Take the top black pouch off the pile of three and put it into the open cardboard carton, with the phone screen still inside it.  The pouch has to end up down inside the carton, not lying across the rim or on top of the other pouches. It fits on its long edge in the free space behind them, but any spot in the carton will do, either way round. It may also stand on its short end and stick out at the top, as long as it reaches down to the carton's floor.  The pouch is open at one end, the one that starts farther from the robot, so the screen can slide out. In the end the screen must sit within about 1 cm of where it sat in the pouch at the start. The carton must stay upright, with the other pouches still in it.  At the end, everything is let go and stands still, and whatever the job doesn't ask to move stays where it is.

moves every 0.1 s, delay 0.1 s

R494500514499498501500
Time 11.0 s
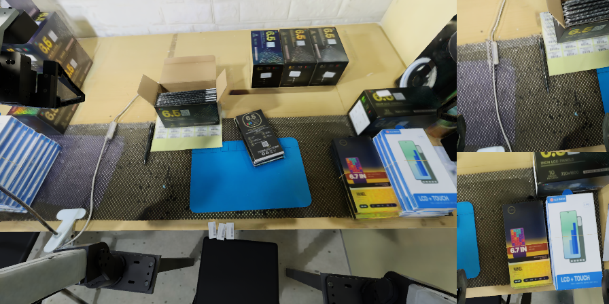C562 R588562300504587548599501489098 L418562321505587549599502487098

R488500528498496501500
R490499526499496501500
R489498529500497501500
R487496530501498500500
R483494537501497500500
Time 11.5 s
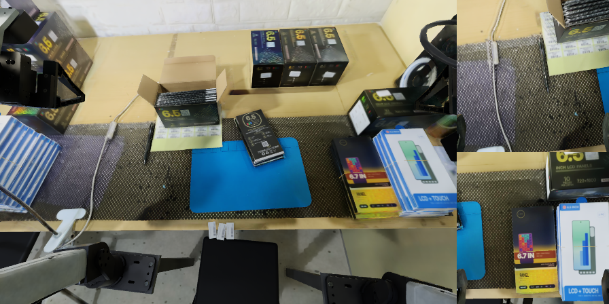C562 R584564308499589545600503496098 L418562321505587549599502487098

R480499539500497500500
R481502538500498500500
R480503537500498500500
R478503538501498499500
R476505537501498499500
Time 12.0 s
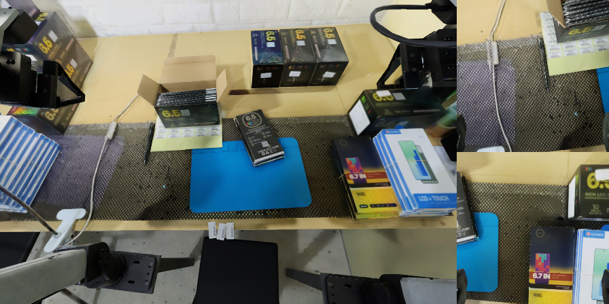C562 R574566323493591541600506505098 L418562321505587549599502487098

R475507536501498499500
R474508534501498499500
R473509534501499499500
R472511532501499499500
R471513530500499499500
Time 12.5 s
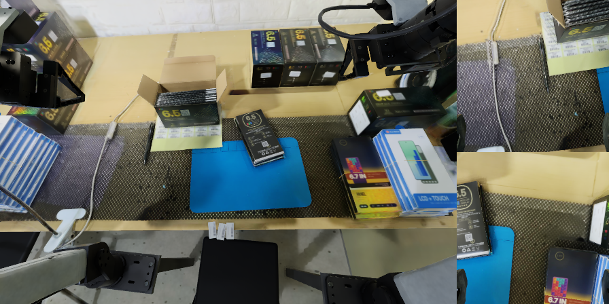C562 R562571335489592538599506513098 L418562321505587549599502487098

R471514529500499498500
R470515528500499498500
R469517525500499498500
R469519523500499498500
R470520522500499498500
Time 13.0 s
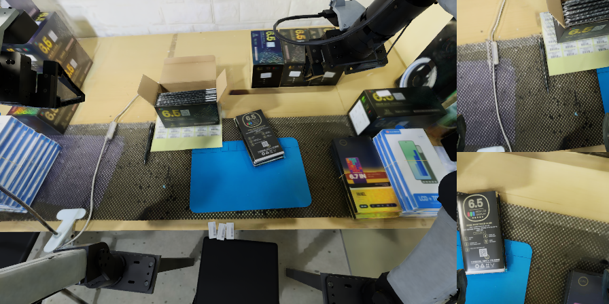C562 R548579344487593534598507519098 L418562321505587549599502487098

R469521522500499498500
R469523521500499498500
R469524519500499498500
R469526516499499498500
R469527515499500498500
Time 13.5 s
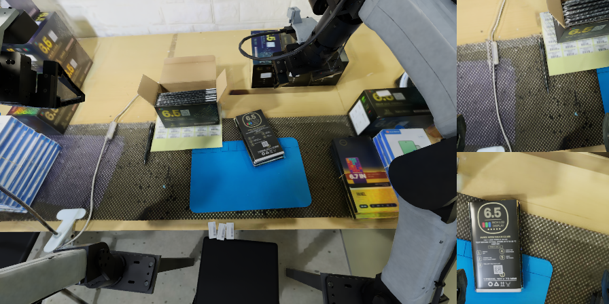C562 R534589350486594530597507525098 L418562321505587549599502487098

R470528514499500498500
R471531512499500497500
R474531511499500497500
R479527510499501497500
R484524510500501497500
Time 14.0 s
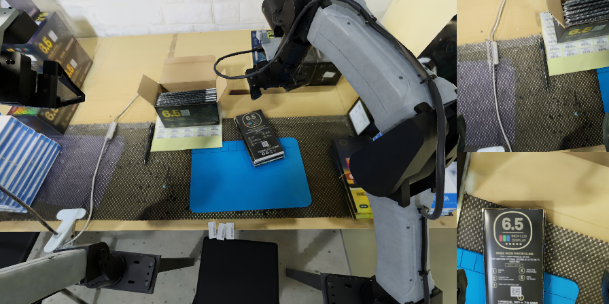C562 R521601353486596524595506529098 L418562321505587549599502487098

R489521509500502497500
R493519507500502497500
R495516507500502497500
R496514506500502497500
R497513506501502497500
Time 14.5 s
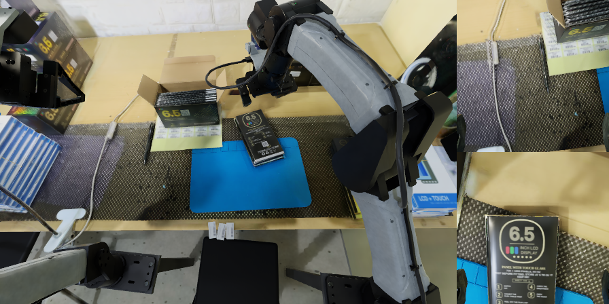C562 R517608355487597522595506530098 L418562321505587549599502487098

R498513504500502497500
R498513504500502497500
R499516503499502496500
R499518503499502496500
R499517503499503496500
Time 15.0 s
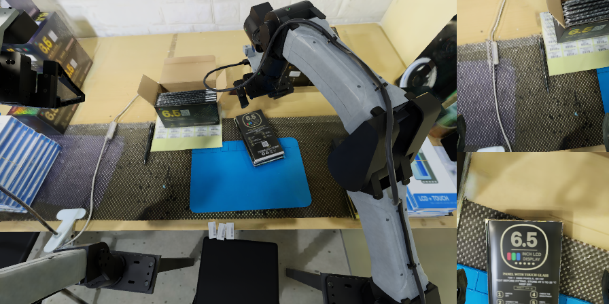C562 R516611355488597522595505530098 L418562321505587549599502487098

R499512503500503497500
R500510503500502497500
R501509503500502497500
R502509502500502497500
R502509502500502497500
R502509502500502497500
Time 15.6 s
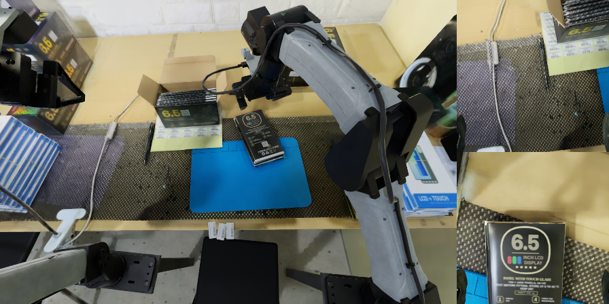C562 R515612356488597522595505530098 L418562321505587549599502487098

R502509501499502497500
R503510501499502497500
R502509500499502497500
R502508500499501498500
R501508500
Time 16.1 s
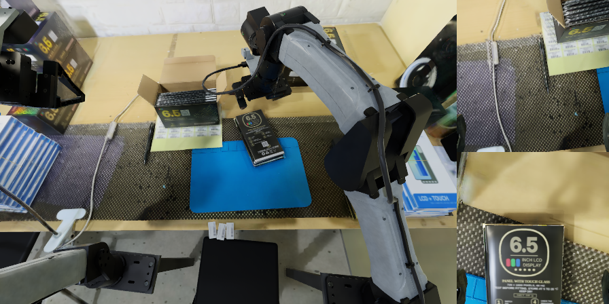C562 R515612356489597523596504529098 L418562321505587549599502487098

R501508500
R501508499
R501508499
R502508499
R502508499498501498500
R502507499498501498500
R501507499
R501506499
R501504499
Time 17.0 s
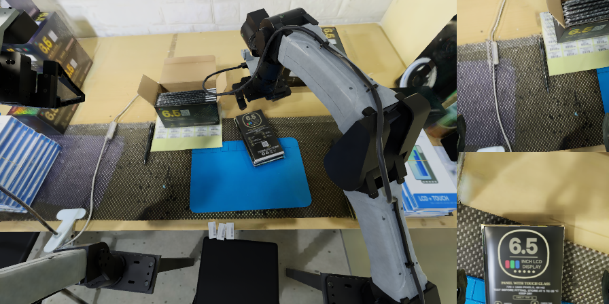C562 R515613356489597522596504529098 L418562321505587549599502487098

R501504499
R501504499
R501504499
R501504499
R501504499
R501504499
R501504499
R501504499
R501504499
R500515501498501498500
R498526503497501498500
R498524503498501498500
R497527504498502498500
R497524503498502498500
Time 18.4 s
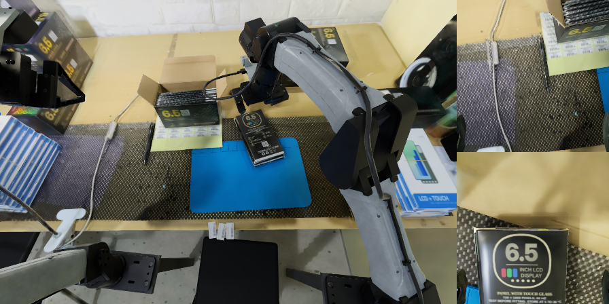C562 R515619356490598520596504528098 L418562321505587549599502487098

R498525502498502498500
R498523501498501497500
R497517501
R496513500
R496511500
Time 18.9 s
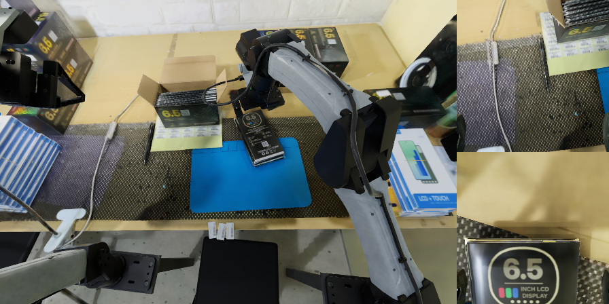C562 R513625357492598518596503528098 L418562321505587549599502487098

R497510500499500499500
R497510500
R498510500
R498507500
R498505501
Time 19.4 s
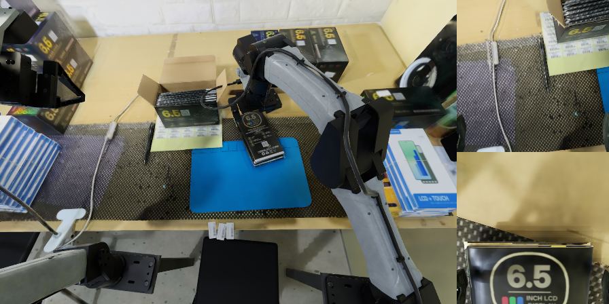C562 R512627356492598517596503528098 L418562321505587549599502487098

R499507501
R500508500499500499500
R500510499
R500512498
R501513499
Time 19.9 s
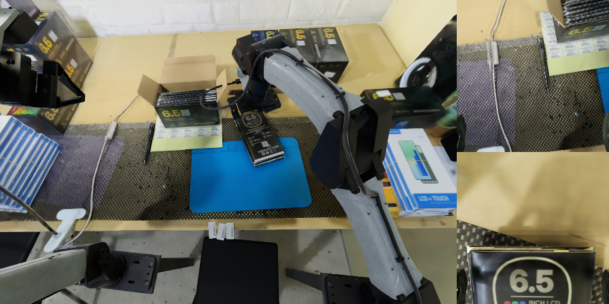C562 R511628357492598518596503528098 L418562321505587549599502487098

R500512499
R501512498498500498500
R501512497497500498500
R501511497497500498500
R501508497
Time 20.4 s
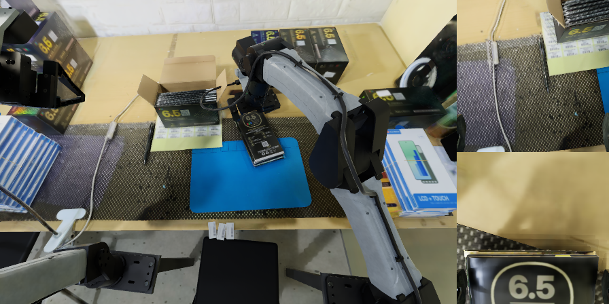C562 R511629357492598517596503528098 L418562321505587549599502487098

R501503498
R501502497
R501502497
R501502498
R501502497
R501502497
R501502497
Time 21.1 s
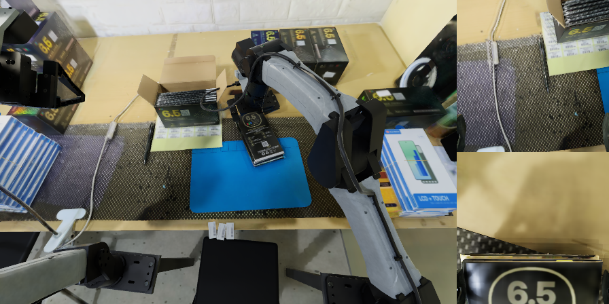C562 R511630358492598517596503528098 L418562321505587549599502487098

R502503497
R501503497
R502503497
R500499499500500499480
R499496501501500501480
R499494501501500501487
R499493502501500501488
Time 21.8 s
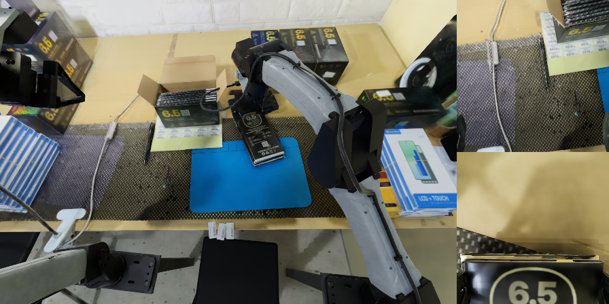C562 R511630358492598517596503528091 L418562321505587549599502487098

R499481504504500502488
R500469506506500503490
R503461508507501504490
R506453510509502504490
R508447511510503505490
R512443512511503505490
R514437512512504506490
R515435511512504506490
R513428509514503505490
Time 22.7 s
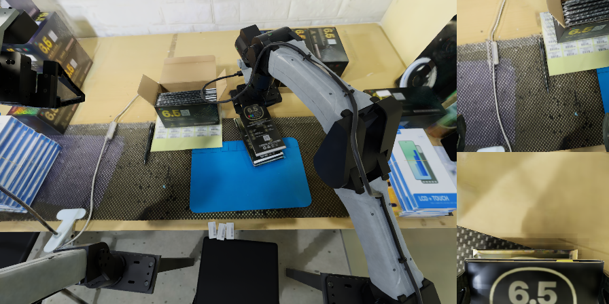C562 R513621360489597524596504527091 L418562321505587549599502487098

R511424507516503504490
R510414505520503504490
R509426504518503503490
R509421504520503503490
R506421503522504503490
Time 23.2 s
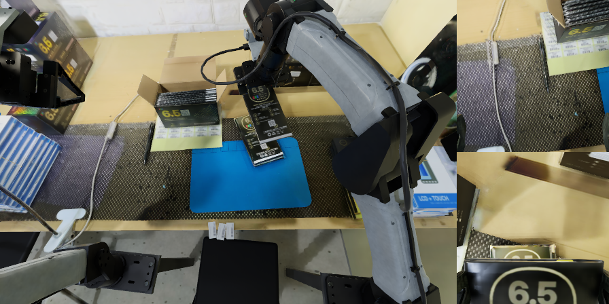C562 R515601362487591538597504525091 L418562321505587549599502487098

R505419502524504503490
R501415501527505503490
R494410501531505504490
R494429503525504504490
R487435506526504504490
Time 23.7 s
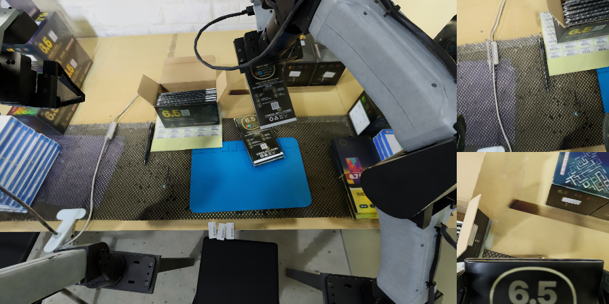C562 R515579361487580559597499523091 L418562321505587549599502487098

R481438511527505503490
R470438511530506504490
R459432510533506505490
R457434509532506507490
R461439509530507508490
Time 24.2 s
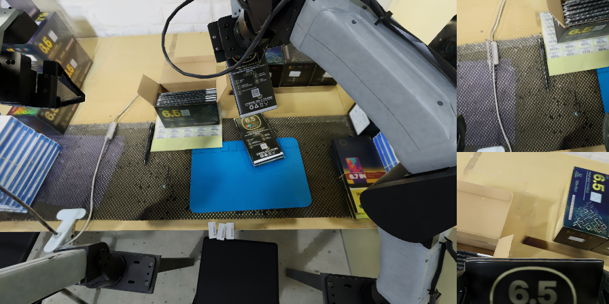C562 R501566362488563577597492522091 L418562321505587549599502487098

R467445512528508509490
R466455515526508510490
R465464516525508510490
R468468515523507510490
R465469516525507511490
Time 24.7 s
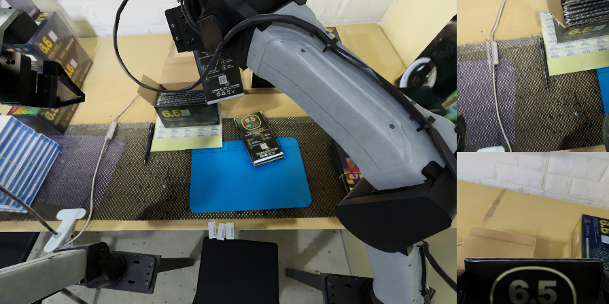C562 R485557364488542590598492517091 L418562321505587549599502487098

R465466519528507513490
R476466517525506512490
R479471520526506512490
R482474522527506513490
R488477518523506511490
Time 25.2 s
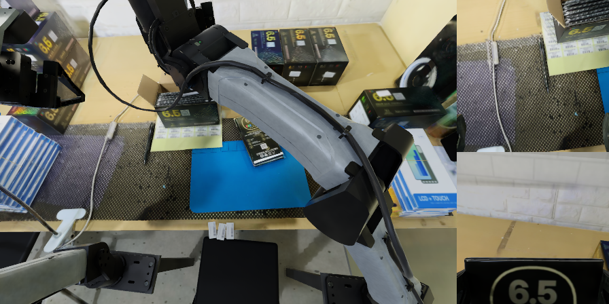C562 R471556369488520597599497513091 L418562321505587549599502487098

R491488519522506510490
R494490517521505509490
R498485513519504508490
R502490512517504507490
R504492510516504506490
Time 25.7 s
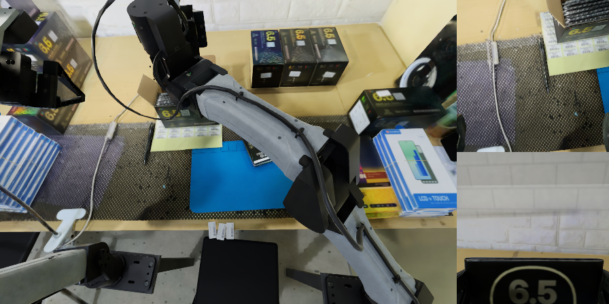C562 R466558376491500600600503509091 L418562321505587549599502487098

R505493508514504505490
R505497506510503503490
R505498504507503501490
R505498503506503501490
R504499502505503501490
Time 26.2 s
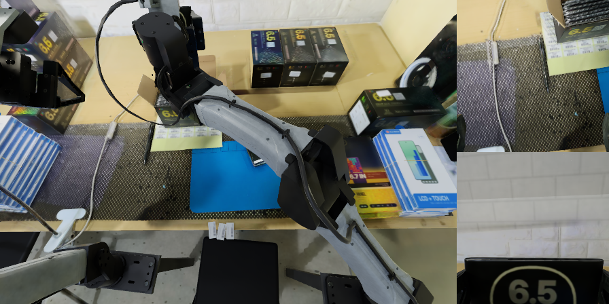C562 R465559378493490599600505508091 L418562321505587549599502487098

R503502502504503500490
R502505502503503499490
R500505501503503499490
R500505501503502499490
R501501501503502500490
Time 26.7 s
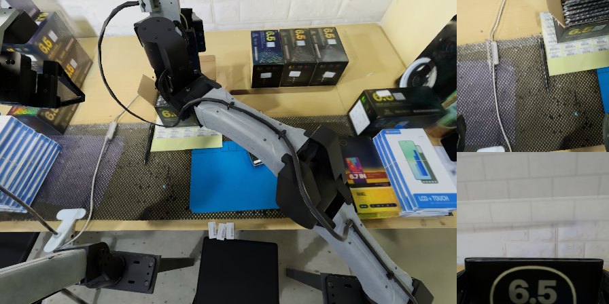C562 R466561378495489599600504506091 L418562321505587549599502487098

R502496500504502500490
R503494500504501501490
R502494500504501501490
R502496500503501501490
R502495500503501501490
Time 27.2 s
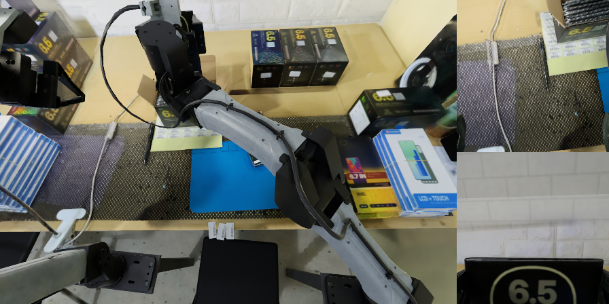C562 R466562379496489599600504505091 L418562321505587549599502487098

R502495500503501501490
R502496500503501501490
R502495500503501501490
R502495500503501501490
R502495500503501501490
R502495500503501501490
R502495500503501501490
R502496500503501500490
R501498500
hold
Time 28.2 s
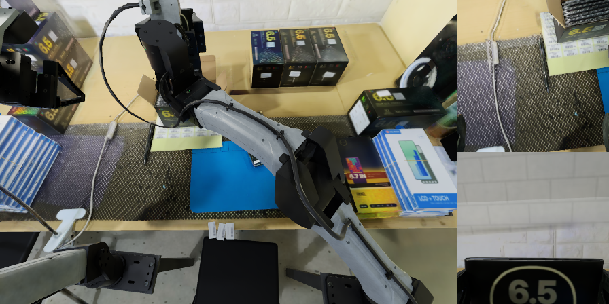C562 R466560378496487599600504504091 L418562321505587549599502487098

R500503501
R500504501
R500504501
R500504501
R499510501
R499515501
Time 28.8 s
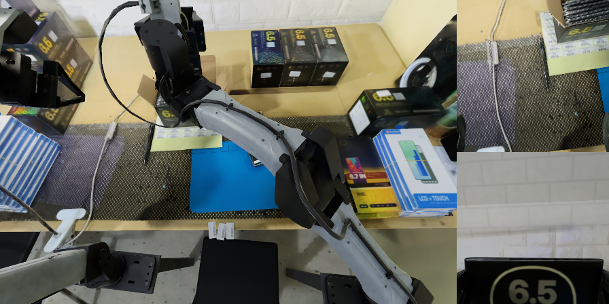C562 R466559378497486599600504504091 L418562321505587549599502487098

R499524501
R498528501499500499490
R498533500500500499490
R498535499501500499490
R497540497
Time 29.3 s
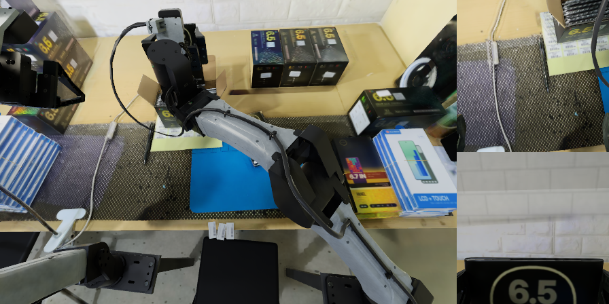C562 R466570379496488599600502504091 L418562321505587549599502487098

R496541497501500499490
R496530496
R496523496
R497517495502499501490
R498514496
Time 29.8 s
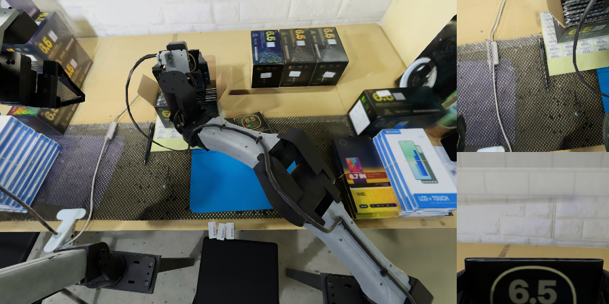C562 R465586378496490599600499504091 L418562321505587549599502487098

R498516497
R497516497500499500490
R497514497
R497509497
R497507498
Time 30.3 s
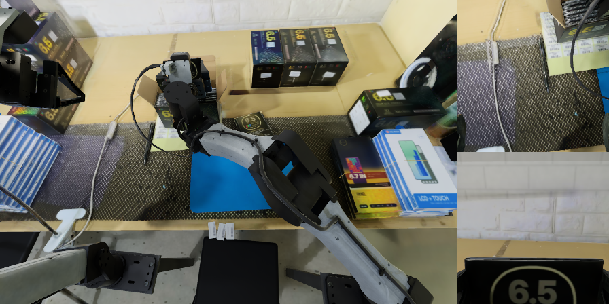C562 R465592378496489599600499504091 L418562321505587549599502487098

R497509498
R497510498500500499490
R497509498
R497505498
R497504498
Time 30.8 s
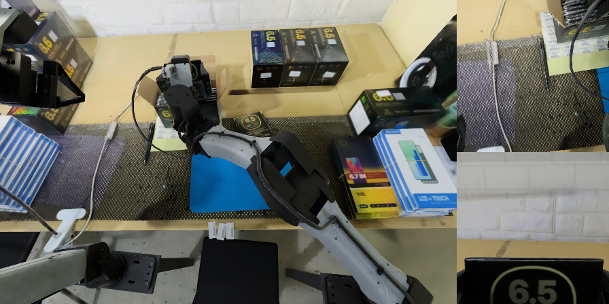C562 R465593377496488599600500504091 L418562321505587549599502487098

R497502499
R497502498
R497502498
R497502499
R497502499
R497502498
R497502498
R497502499
R497502499
R497502498
R497502498
R497502499
R497502499
R497502499
R499499500500500500514
R501495501501500501507
R501492500501500501506
R501489500
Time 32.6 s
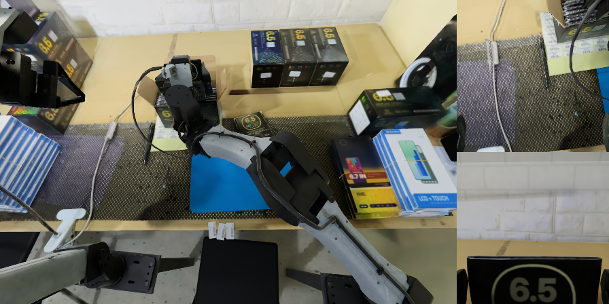C562 R465593377496488599600500504097 L418562321505587549599502487098

R502475499503500503500
R503461497504500505500
R505442493505500507500
R507424489506500509500
R507425489506500509500
R508418482503499509500
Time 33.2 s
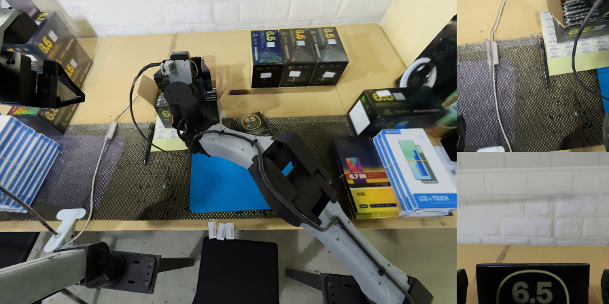C562 R466587377497485599600502503097 L418562321505587549599502487098

R508422477499498508500
R506443469491498504500
R505457463486498502500
R502486468484499498500
R501509478484500496500
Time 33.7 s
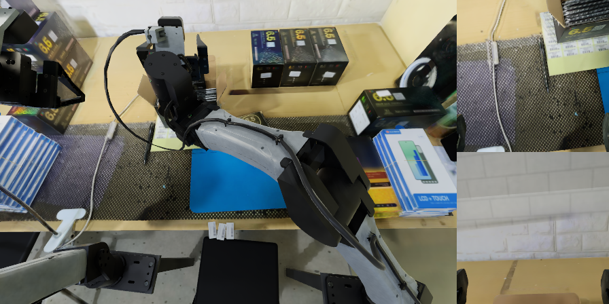C562 R466566367496489599600508505097 L418562321505587549599502487098

R502525489486500494500
R504528494487501494500
R506519495491501496500
R506509496494501499500
R506506496495501499500
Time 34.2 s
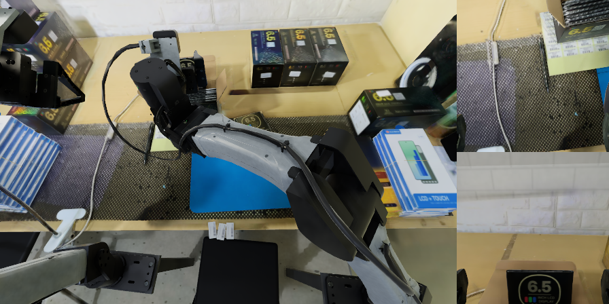C562 R465575363495502600600502505097 L418562321505587549599502487098

R506503497496502500500
R505502497496502500500
R505504497496501500500
R504506497496501499500
R503506496496501499500
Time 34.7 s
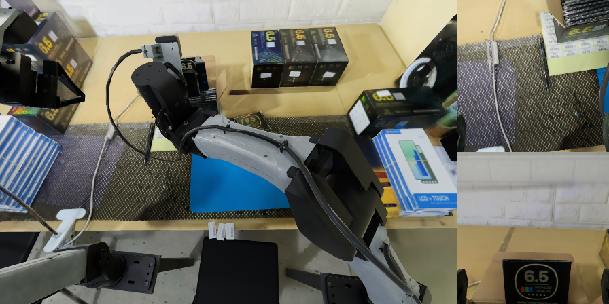C562 R465577363495505600600500505097 L418562321505587549599502487098

R503503497497501500500
R503502497497501500500
R503502497497501500500
R503502497497501500500
R503501497
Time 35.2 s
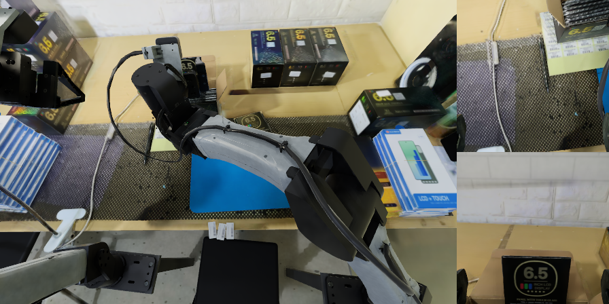C562 R465578363496506600600499505097 L418562321505587549599502487098

R503501497
R503501497
R503500497
R503500497
R503500497
R503500497
R503500497
R503499497
R503497498
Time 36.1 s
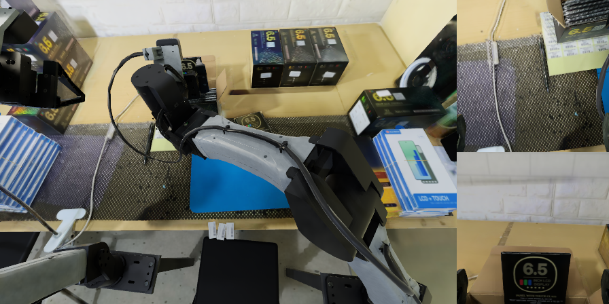C562 R465580363496508600600499504097 L418562321505587549599502487098

R503495498
R502492499
R502491499
R502491499
R502490499
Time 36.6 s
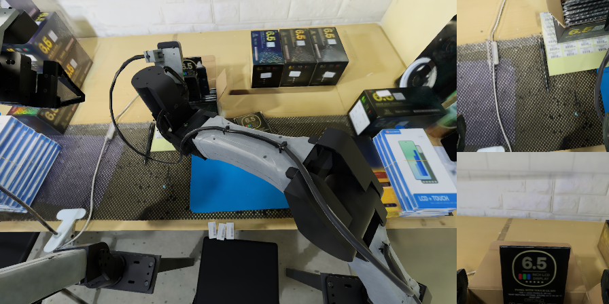C562 R465581362496510599600498504097 L418562321505587549599502487098

R502490499
R502490499
R502490499
R502490499
R502490499
R502490499
R502491499
R502491499
R501492499
R501494499
R501496500
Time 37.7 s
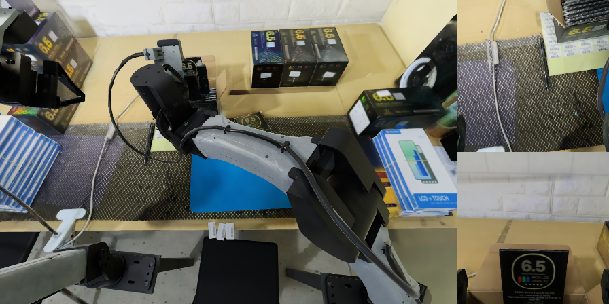C562 R466580362496509599600499504097 L418562321505587549599502487098

done
